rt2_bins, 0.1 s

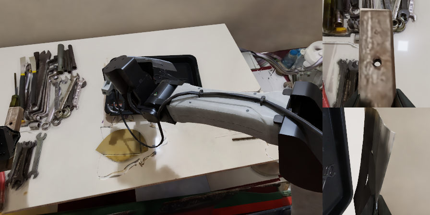R 464 6 186, 93 -12 -34, 34 -2 94, 2. L 303 353 170, 63 0 -78, 0 -100 0, 30. Camera 48 28 614, 52 -10 -85, -18 -98 1

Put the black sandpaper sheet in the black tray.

0 138 127 123 128 128 128 255 128 128 128 128 128 128 255
